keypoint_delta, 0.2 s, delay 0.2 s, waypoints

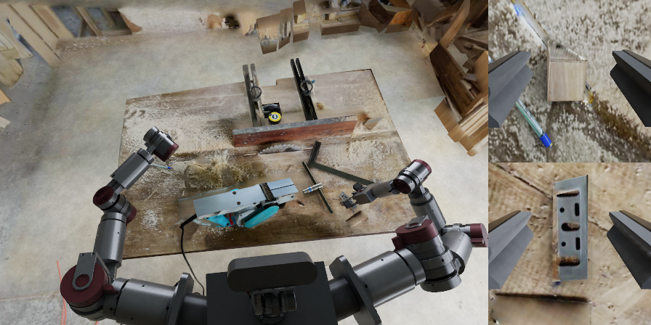R 423 1185 480, -18 95 25, 81 0 59, 57. L -415 1137 722, -22 88 41, 73 -13 68, 61. Camera 1210, -2 87 49, 100 2 0

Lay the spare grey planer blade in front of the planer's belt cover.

R500507499534501525466501475 L499500500505499503498501497
